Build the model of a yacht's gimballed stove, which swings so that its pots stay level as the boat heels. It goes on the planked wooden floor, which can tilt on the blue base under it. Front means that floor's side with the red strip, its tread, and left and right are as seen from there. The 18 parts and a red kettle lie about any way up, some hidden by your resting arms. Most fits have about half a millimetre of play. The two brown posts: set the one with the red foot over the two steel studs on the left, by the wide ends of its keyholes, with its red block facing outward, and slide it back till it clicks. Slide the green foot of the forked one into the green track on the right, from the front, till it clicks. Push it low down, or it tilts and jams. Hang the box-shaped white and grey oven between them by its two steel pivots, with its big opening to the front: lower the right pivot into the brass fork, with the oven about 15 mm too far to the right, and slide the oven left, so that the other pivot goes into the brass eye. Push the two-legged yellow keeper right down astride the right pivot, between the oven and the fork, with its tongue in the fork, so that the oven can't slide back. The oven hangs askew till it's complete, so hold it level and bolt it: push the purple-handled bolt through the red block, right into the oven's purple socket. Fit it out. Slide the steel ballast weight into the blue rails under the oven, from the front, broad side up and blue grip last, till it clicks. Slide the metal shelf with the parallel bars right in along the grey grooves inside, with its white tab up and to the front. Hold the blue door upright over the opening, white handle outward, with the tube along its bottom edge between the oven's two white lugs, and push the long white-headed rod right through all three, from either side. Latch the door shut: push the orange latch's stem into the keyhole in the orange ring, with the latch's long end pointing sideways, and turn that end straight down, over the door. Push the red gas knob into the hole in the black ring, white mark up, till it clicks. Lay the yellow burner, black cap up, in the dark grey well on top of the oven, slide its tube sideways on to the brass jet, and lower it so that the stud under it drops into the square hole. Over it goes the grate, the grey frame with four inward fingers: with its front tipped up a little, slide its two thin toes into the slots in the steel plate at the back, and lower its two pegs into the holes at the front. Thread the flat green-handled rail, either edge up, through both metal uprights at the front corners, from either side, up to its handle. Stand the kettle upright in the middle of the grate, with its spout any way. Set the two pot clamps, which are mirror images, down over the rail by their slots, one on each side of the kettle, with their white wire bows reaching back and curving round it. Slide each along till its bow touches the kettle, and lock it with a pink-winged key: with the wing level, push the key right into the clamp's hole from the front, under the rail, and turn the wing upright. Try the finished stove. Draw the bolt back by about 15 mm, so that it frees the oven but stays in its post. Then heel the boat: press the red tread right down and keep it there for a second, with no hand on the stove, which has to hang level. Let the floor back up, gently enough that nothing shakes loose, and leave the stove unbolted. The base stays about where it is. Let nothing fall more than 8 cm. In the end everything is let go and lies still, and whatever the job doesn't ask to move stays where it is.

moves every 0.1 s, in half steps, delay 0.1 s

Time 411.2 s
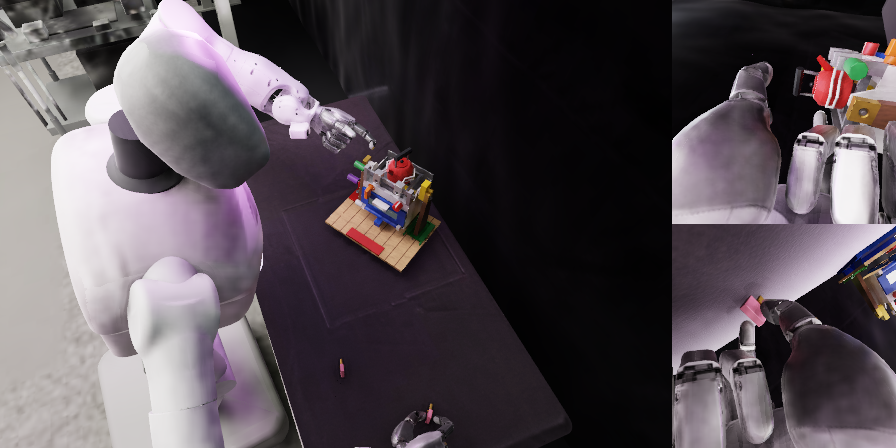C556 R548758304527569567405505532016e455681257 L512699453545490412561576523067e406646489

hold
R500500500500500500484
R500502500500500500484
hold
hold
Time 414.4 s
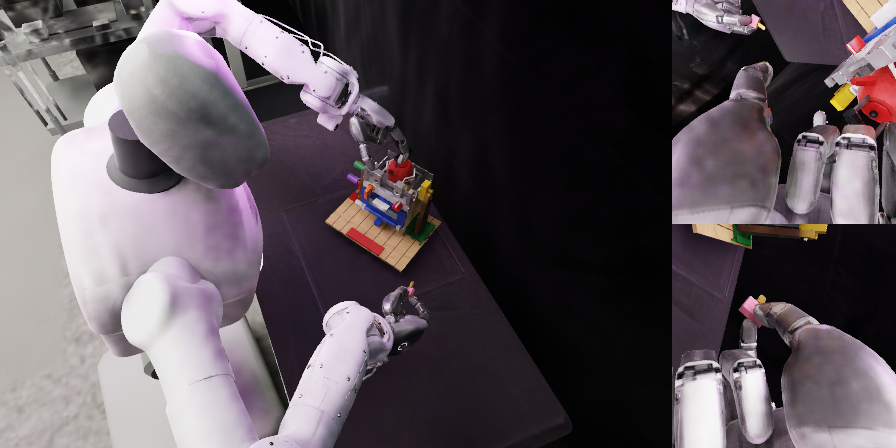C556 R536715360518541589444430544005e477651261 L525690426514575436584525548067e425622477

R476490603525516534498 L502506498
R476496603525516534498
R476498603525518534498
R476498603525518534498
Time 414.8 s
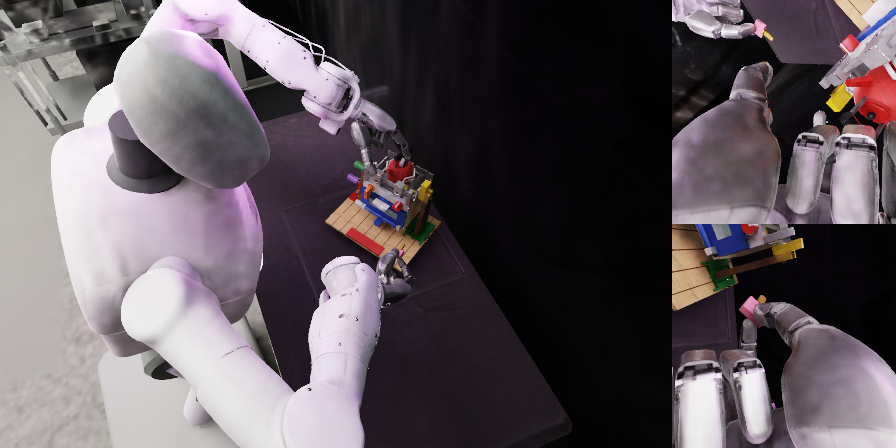C556 R532712381521528594470411534005e492649275 L526692426515577438585522548067e427622476

R476500601525516534498
R478500601525516532498
R476498603525518534498e538528583
R498500589518512522498e532506579
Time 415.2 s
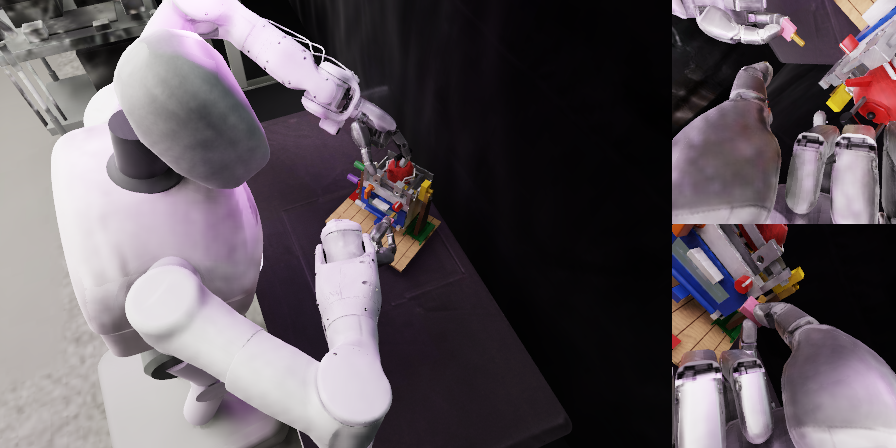C556 R527712403529516594498402518005e502657290 L526692426515577438585522548068e427622476

R523500572509504509498
R518500538
R501500510
hold
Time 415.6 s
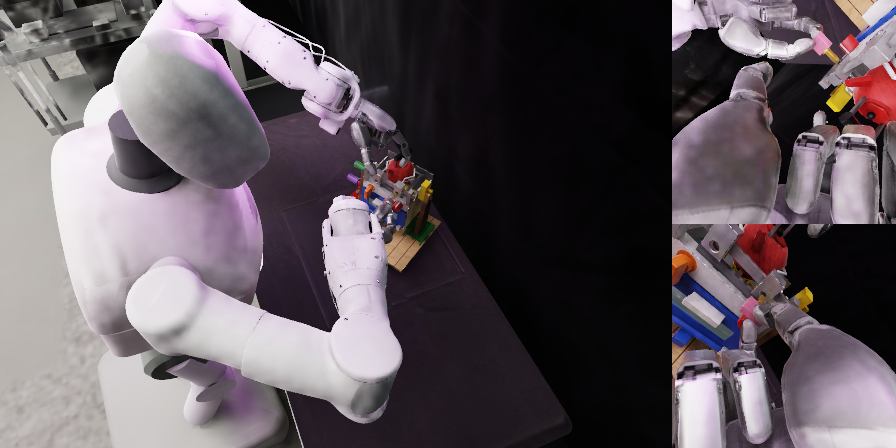C556 R530712414531513594506401511005e506658301 L526692426515577438585522548068e427622476

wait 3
R498500500
R496500500
hold
Re502488504
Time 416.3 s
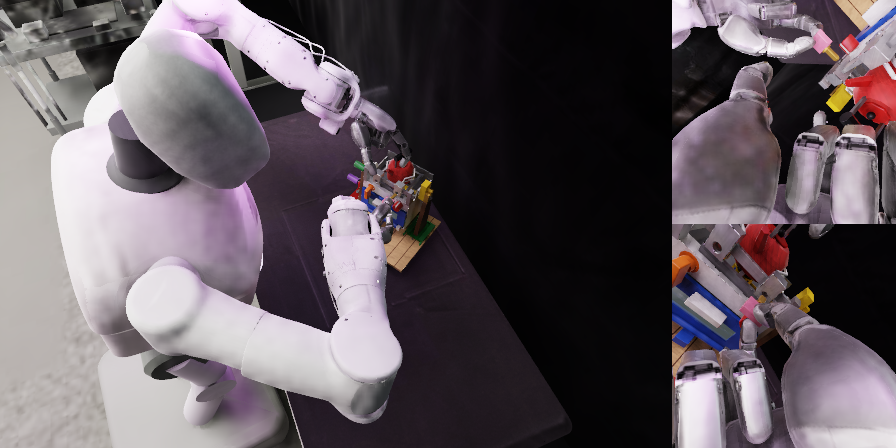C556 R529712414531513594506401511005e506658301 L526692426515577438585522548068e427622476

Re502488504
hold
hold
hold
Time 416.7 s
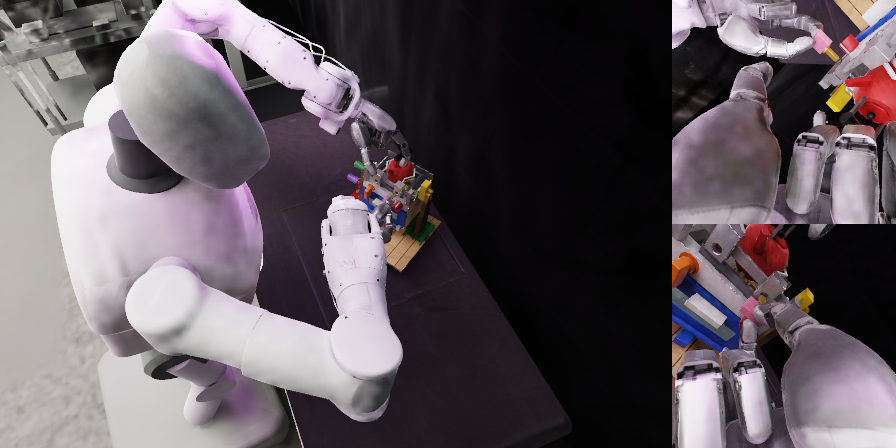C556 R529712415531513594506401511005e506657301 L526692426515577438585522548068e427622476

hold
hold
hold
hold
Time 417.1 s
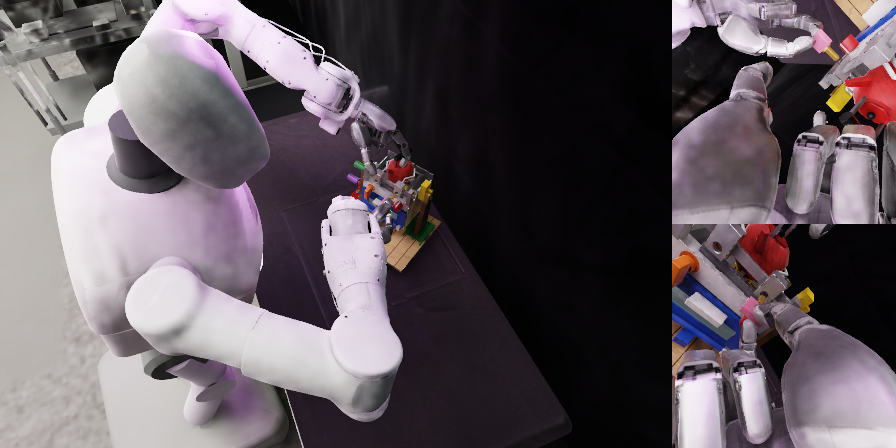C556 R529712414531513594506401511005e506656301 L526692426515577438585522548068e427622476

R500500500502498500498
hold
R502500502
R502500504e503480512
R503500506e503476514
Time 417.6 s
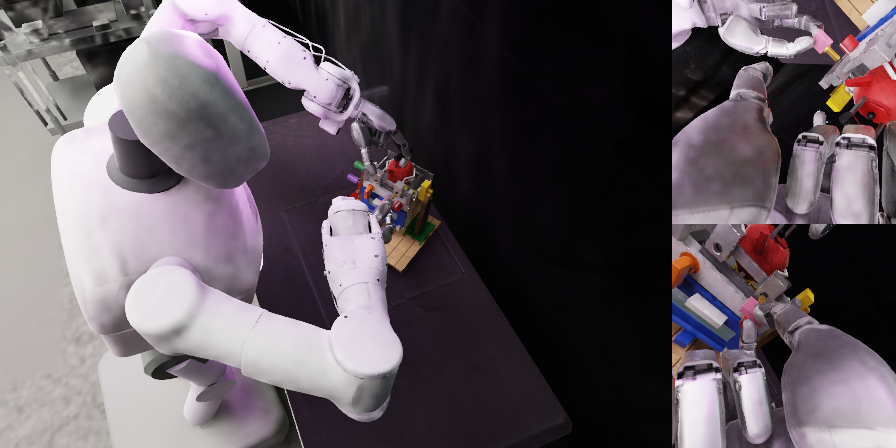C556 R529712415531512594506401511005e506656302 L526692426515577438585522548068e427622476

R505498508
R505500506
R505500506
R505500506
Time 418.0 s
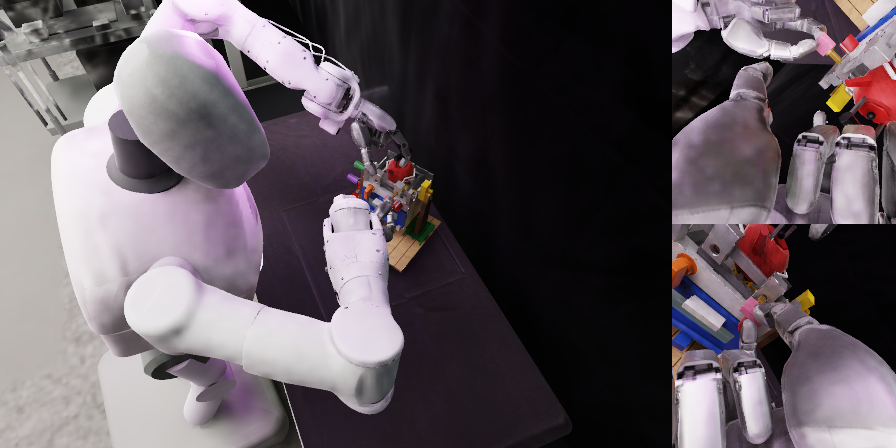C556 R530712416531512594506401511005e507653304 L526692426515577438585522548068e427622476

R505500506e503482512
R502500504e503482510
hold
hold
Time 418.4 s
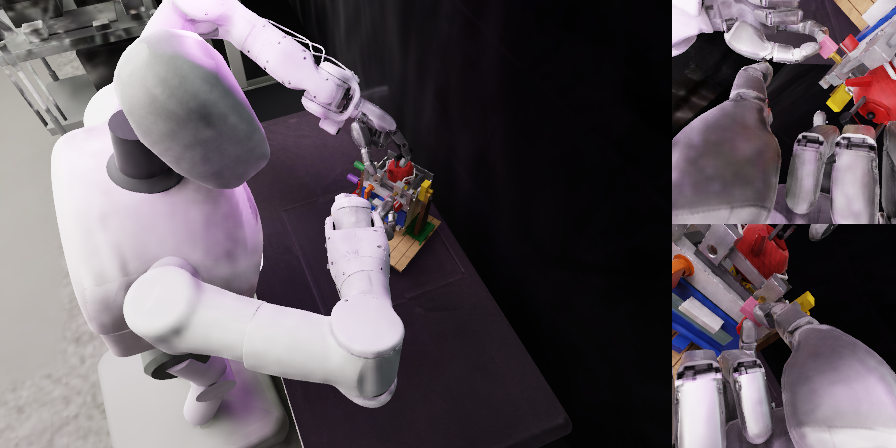C556 R531712417531512594506401511005e507651305 L526692426515577438585522548068e427622476

hold
hold
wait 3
R502500504
R505500506
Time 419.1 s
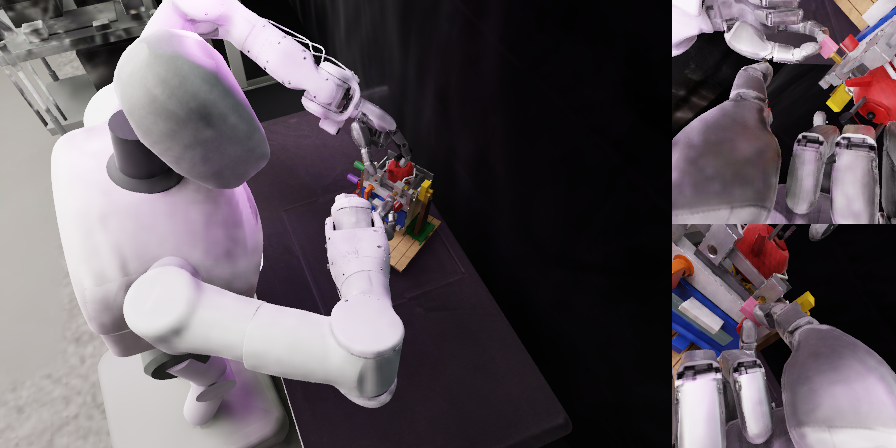C556 R531712417530512595506401511005e507651306 L526692426515577438585522548068e427622476

R505500506
R505500506
R503500506
R503500506e501484514
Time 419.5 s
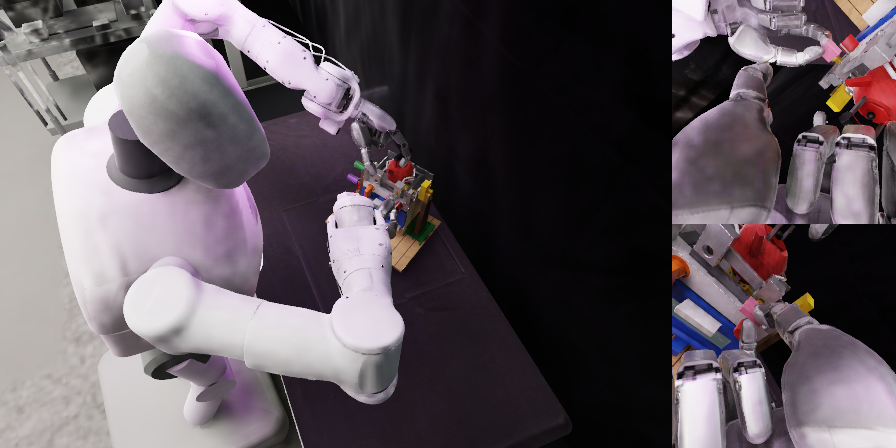C556 R532712418530512595506401511005e508651307 L526692426515577438585522548068e427622476

R505500506e501482514
R505500506
R505502506500502502498
R502502504
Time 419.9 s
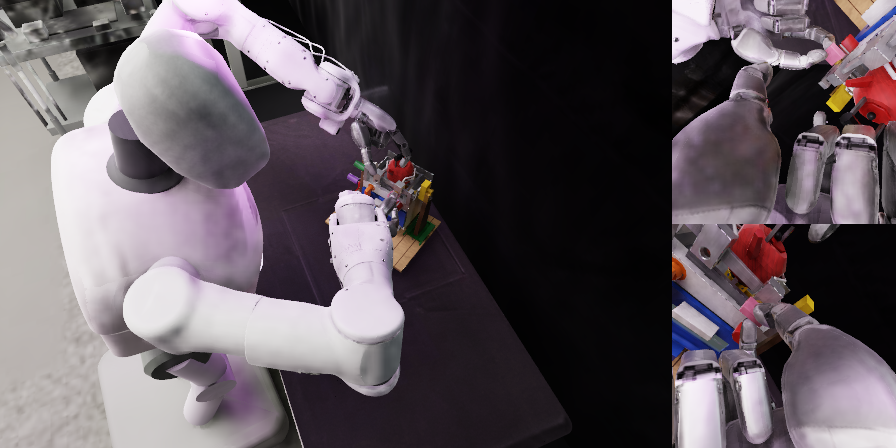C556 R533712419531512594506401511005e508649309 L526692426515577438585522548068e427622476

hold
hold
hold
R498502502500498502498
R496502504
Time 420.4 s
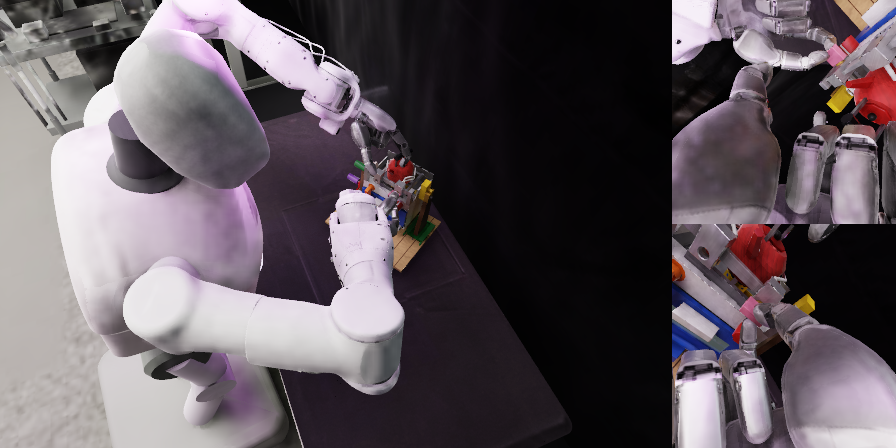C556 R533712419531512594507401510005e508649309 L526692426515577438585522548068e427622476

R496502504500498502498
R498502502507498511498
R498502500514500519498
R500502500518502520498
